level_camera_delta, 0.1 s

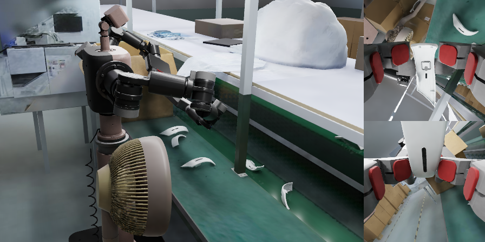R -76 510 1885, -42 -14 90, 69 60 41, 19. L -97 538 1886, 16 47 -87, 77 50 41, 22. Camera 867, 0 34 94, 100 0 0

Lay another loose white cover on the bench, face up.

R500500500500500500485 L499499502500500500542
